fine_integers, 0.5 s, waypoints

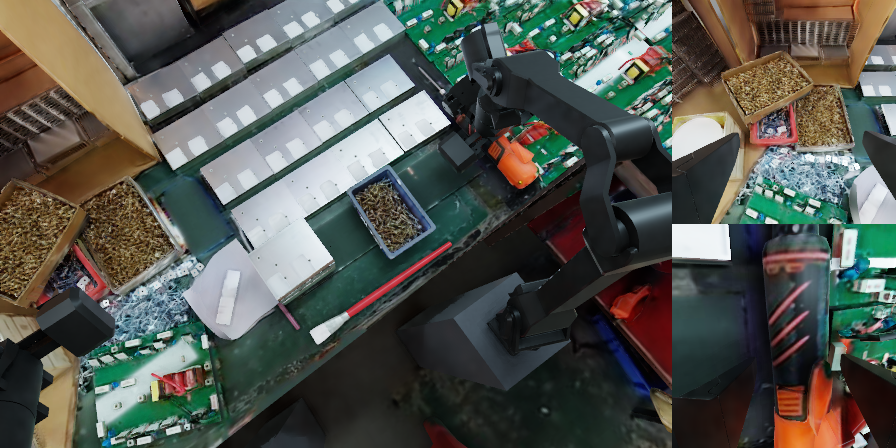R 289 -433 37, -1 -31 -95, 4 -95 31, 59. L 355 267 272, 75 2 -66, 2 -100 -1, 86. Camera 145 -3 747, 22 -15 -96, -56 -83 0
28892,-43298,3724,28300,520,-283,5922,35494,26732,27201,-28519,-212,-12846,8600

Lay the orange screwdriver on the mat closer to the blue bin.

28911,-43567,2750,28217,369,-242,2006,35502,26733,27223,-28515,-219,-12858,8600
